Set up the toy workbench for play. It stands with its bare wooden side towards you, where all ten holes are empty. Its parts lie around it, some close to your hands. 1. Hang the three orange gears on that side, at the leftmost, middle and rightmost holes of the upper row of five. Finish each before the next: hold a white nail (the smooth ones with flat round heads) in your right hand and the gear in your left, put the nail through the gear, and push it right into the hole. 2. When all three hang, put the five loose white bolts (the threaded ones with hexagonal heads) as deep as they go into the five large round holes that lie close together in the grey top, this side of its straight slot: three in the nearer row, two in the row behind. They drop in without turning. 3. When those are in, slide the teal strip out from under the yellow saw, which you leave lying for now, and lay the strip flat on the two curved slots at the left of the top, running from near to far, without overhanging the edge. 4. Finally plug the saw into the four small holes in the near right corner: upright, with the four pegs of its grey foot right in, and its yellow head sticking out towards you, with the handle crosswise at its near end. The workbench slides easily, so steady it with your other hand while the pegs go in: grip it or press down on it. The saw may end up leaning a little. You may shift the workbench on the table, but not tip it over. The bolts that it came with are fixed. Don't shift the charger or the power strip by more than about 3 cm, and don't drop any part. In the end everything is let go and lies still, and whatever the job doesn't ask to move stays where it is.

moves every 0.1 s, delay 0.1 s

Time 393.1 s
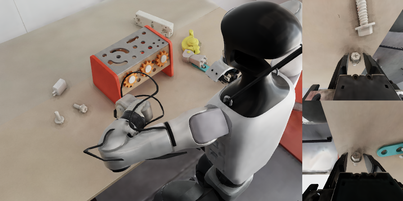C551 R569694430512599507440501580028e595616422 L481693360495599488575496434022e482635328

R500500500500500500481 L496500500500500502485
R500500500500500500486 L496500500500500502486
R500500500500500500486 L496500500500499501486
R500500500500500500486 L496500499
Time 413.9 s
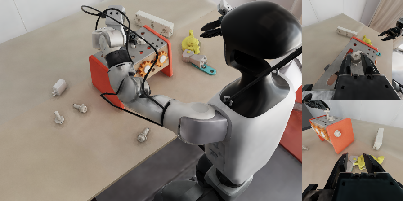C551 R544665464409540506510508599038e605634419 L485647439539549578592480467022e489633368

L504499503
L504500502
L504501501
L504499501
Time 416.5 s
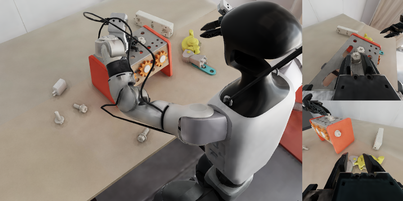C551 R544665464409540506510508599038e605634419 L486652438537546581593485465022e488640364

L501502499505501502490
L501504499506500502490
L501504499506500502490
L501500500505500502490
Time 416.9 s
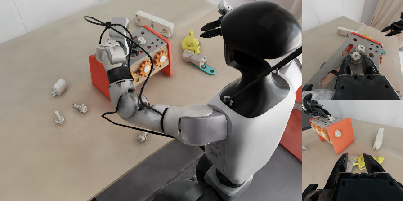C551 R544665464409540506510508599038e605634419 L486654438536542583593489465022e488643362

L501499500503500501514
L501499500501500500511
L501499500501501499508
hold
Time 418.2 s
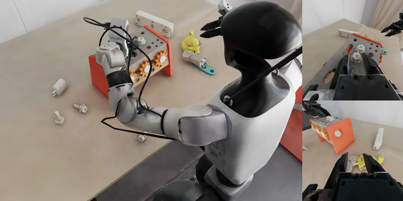C551 R544665464409540506510508599038e605634419 L484650433534544583594493465032e486644358

L508496457490503504506
L509508458490503504500
L507507470493502503500
L505509470493502504500
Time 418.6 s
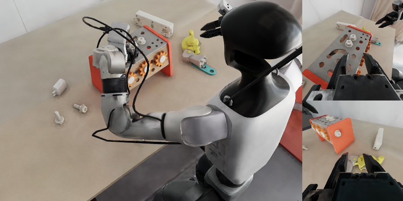C551 R544665464409540506510508599038e605634419 L486649419534554577593494463037e482641349

L505513468492502504500
L503517461491501505500
L504512472494501503500
L503512472494501503500
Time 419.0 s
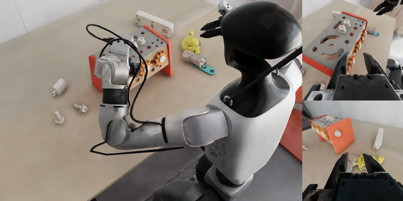C551 R544665464409540506510508599038e605634419 L488654407533563571592495461037e482642341

L502515469493501504500
L501519463492501505500
L502512473495501503500
L502512475495501503500
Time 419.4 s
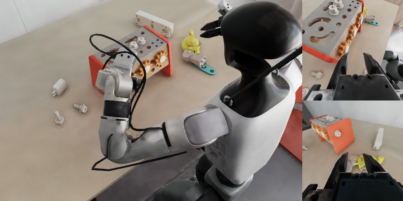C551 R544665464409540506510508599038e605634419 L489660396532570564592495460037e482642332

L501516472494501504500e505495471
L501521465493501505500e508494465
L501514476496501504500
L501513479497501504500
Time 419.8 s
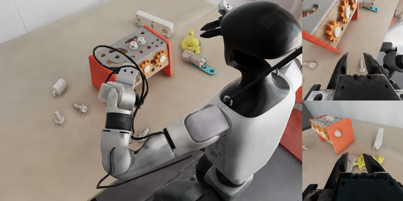C551 R544665464409540506510508599038e605634419 L491667385531577556591494458037e485641322

L499517476496500505500
L499522469494500506500
L497514478497500507500
L495512483498500506500
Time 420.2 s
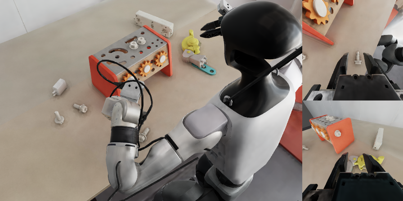C551 R544665464409540506510508599038e605634419 L492674376529581551590494458037e488642314

L495512485497500505500
L496514485497500504500
L497511487497500504500
L497510489498499503500
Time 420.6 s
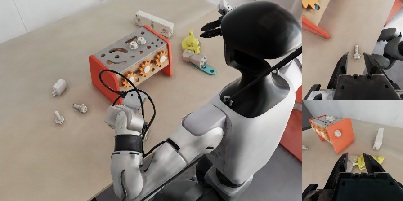C551 R544665464409540506510508599038e605634419 L492678371526584548590497457037e491642310

L497508491498499502500
L497508492
L497507492498499502500
L498508491498499502500e504495493
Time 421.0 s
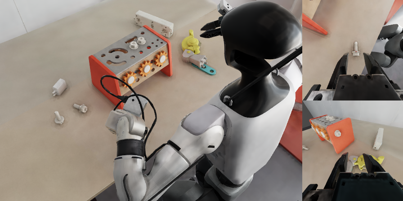C551 R544665464409540506510508599038e605634419 L492680369525585547590497457037e493642307

L498508491498499502500e504494493
L498506493
L497503497
L497502497
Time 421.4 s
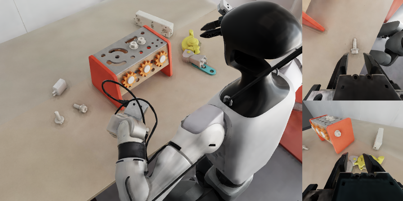C551 R544665464409540506510508599038e605634419 L492681367524586546590498456037e494641306

L497502497
L497502497
L498503497
L498503497
L497503497
L498503496
L498503496
L498503497
L498503497
L498503497
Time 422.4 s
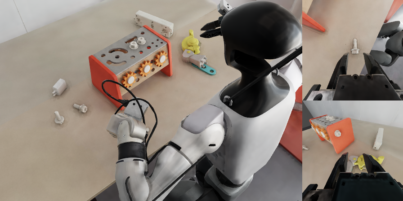C551 R544665464409540506510508599038e605634419 L492681367524585546590499456037e494641306

L498503496
L498503496
L499510497498499500500
L499516497
L499515497
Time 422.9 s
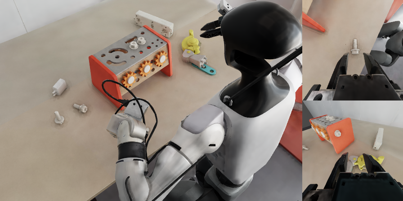C551 R544665464409540506510508599038e605634419 L493683367525585546589498455037e494641306

L498515498
L498514498
L499515498
L499511497
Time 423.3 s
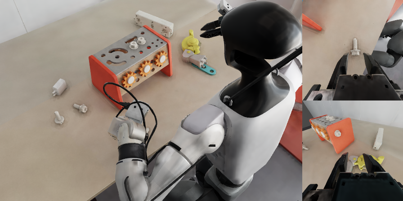C551 R544665464409540506510508599038e605634419 L493686368525585546589498455037e494642306

L499510497
L498511497
L498512498
L499512498
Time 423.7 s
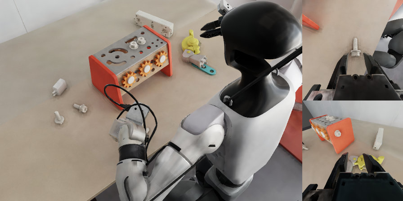C551 R544665464409540506510508599038e605634419 L493689368525585546590498455037e494643307

L499510497
L499507496
L498505496e499496499
L498504496
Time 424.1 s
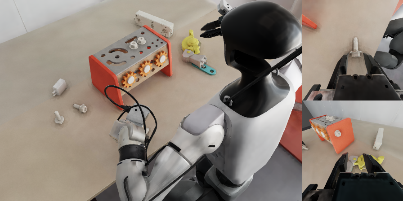C551 R544665464409540506510508599038e605634419 L493690369524586546590499456037e494644307

L499504495
L500504495
L499504495
L499504496
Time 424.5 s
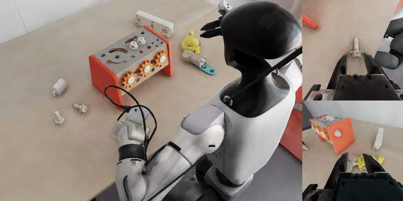C551 R544665464409540506510508599038e605634419 L493690369524586546590499456037e494643307

L499503496
L499504496
L499504495
L499504495
L499504495
L498503496
L498503496
L498505494498499500496
L498507492
L498507493498499500471
L497505495498499501473
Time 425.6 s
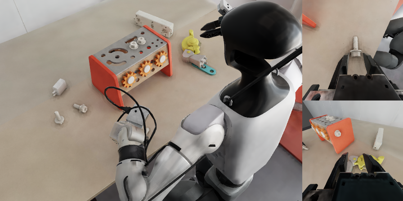C551 R544665464409540506510508599038e605634419 L493691368524586546590498456023e494643306

L498504496498499501486
L499504495498499500486
L499504495498499500486
L499504495
